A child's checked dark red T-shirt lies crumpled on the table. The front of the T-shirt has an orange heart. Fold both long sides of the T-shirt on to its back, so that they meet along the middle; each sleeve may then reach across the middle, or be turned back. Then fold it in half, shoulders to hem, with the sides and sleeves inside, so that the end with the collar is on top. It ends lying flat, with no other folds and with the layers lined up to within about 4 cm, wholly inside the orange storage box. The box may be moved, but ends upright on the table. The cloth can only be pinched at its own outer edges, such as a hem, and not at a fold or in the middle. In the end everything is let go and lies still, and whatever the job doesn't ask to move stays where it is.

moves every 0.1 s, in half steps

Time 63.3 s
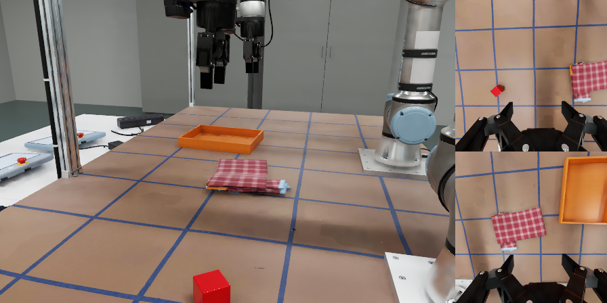C518 R522534553503599490528509596088 L493529439496600499525502597089

R505526504501498502460
R511552509503494500460
R519594516504490502460
R525626521507488503490
R530652525508486504460
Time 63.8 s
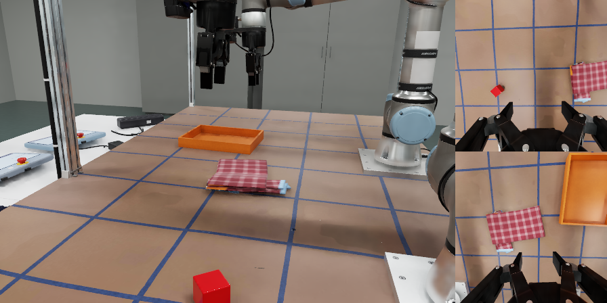C518 R523544555503600491525508597053 L493529439496600499525502597089

R533666528508484504475
R536674529509484506487
R537676530509482506487
R537680530510482503500
R537680530510482503500
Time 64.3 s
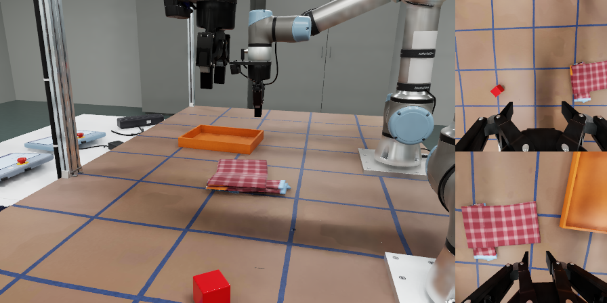C518 R528568559501600496517504598035 L493529439496600499525502597089

R534664527510484503500
R532646524507486503500
R525604517506490501500
R515566511503494500500
R509536506
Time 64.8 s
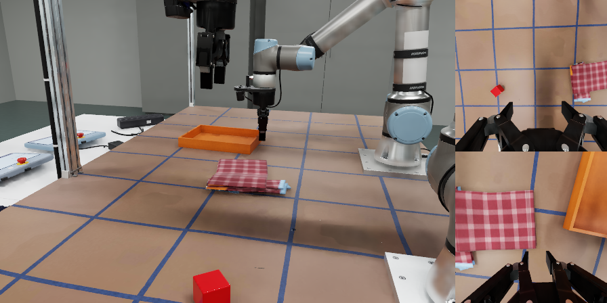C518 R532590562500600500509500600035 L493529439496600499525502597089

R504518502
R501508502
R501504502
hold
hold
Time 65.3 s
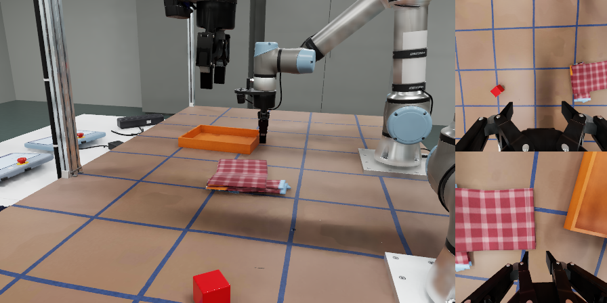C518 R533591563500600500509500600035 L493529439496600499525502597089

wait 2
R500524500
R500548500
R497572500
R497590500
R499582498
R500570500
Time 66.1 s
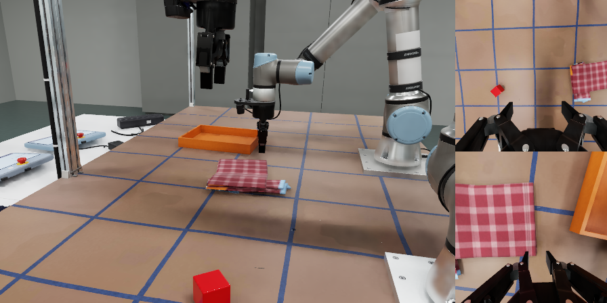C518 R533600563500600500509500600035 L493529439496600499525502597089

R502548499
R500530500
R500516500501500502465
R500508500501500502465
R500502500501500502465
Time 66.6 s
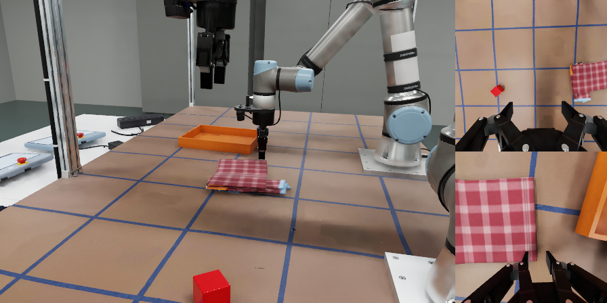C518 R533606563500600500509500600028 L493529439496600499525502597089

hold
R500500500500500500478
R499500498500500500488
R499500498500500500488
R499500498500498500488
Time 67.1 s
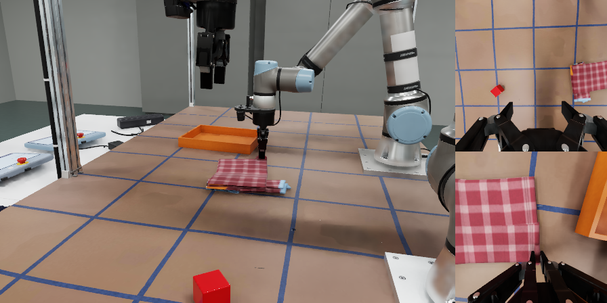C518 R533606563500600500509500600011 L493529439496600499525502597089

hold
hold
hold
hold
hold
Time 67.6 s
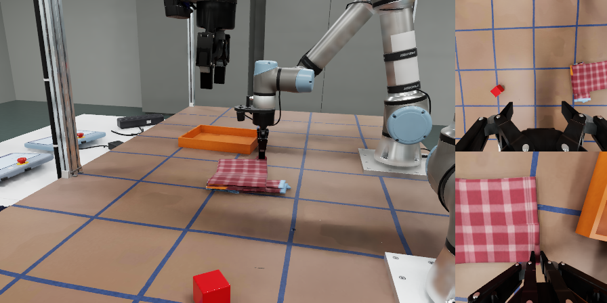C518 R533606563500600500508500600011 L493529439496600499525502597089

hold
hold
hold
hold
hold
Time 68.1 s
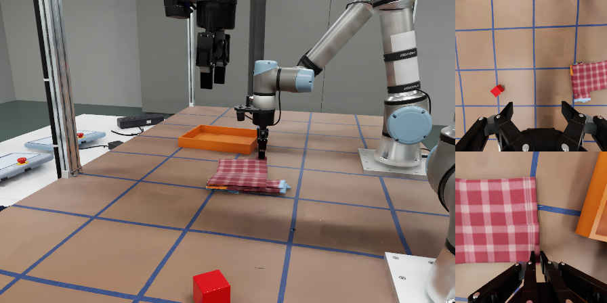C518 R533606563500600500508500600011 L493529439496600499525502597089

R501476487499502496490 L501496474
R500454476500502493490 L502492449
R499432464497502490490 L505486415500500497500
R497416455499502488490 L508482388
R497432465499502491490 L509478370501500494500
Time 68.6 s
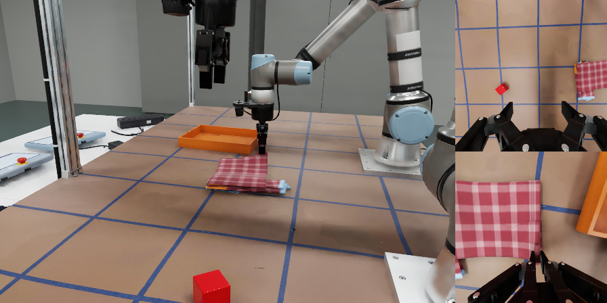C518 R532600559504600500509500600011 L494528430496600499525502597089

R498450474498502494490 L509478360
R498470484 L510476354501498494500
R499484491 L512476353
R499490496 L512478363
R499494498 L512480373502500496500
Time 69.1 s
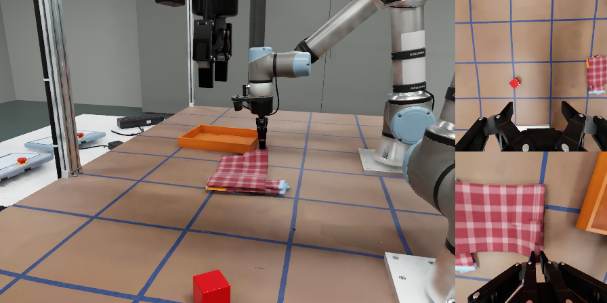C518 R532595557506600499510501600011 L495524408499600499524501597089

R499496498 L507486408
L505490439
L504494468
L503496483
L503498493
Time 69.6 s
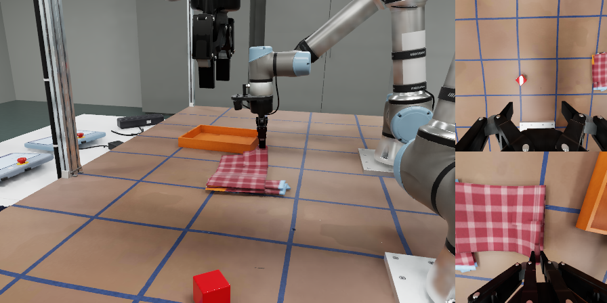C518 R532595556506600499510501600011 L496523399500600500525500597089

L500498497
hold
hold
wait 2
R504474495503488490490
R503446488504476482490
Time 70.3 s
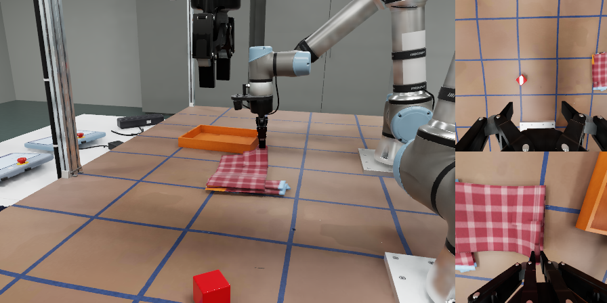C518 R532594556507600499509500600011 L496523399500600500525500597089

R505402484506454471490
R506364481507438463490
R510338493510420463490
R512322506514408465490
R515318524516400471490
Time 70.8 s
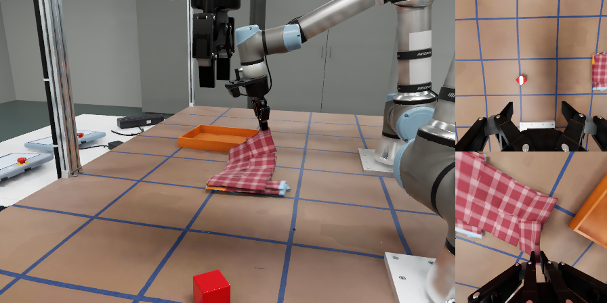C518 R533575555522597509475497597011 L496523399500600500525500597089

R517318537518394474490
R517320547518392477490
R517324554518390477490
R518326556516388478490
R520328558514388478490
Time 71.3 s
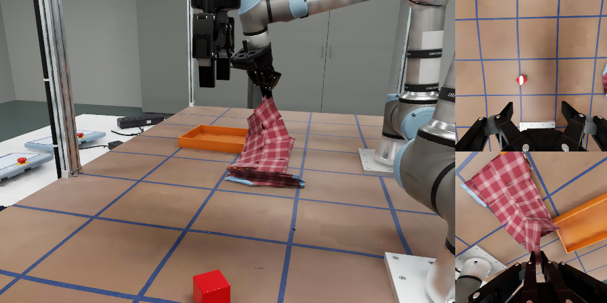C518 R536549562523592531427495568011 L496523399500600500525500597089

R520330558511388482490
R521334556508388487490
R521338556507386493490
R523340555505386496490
R523344555507386500490
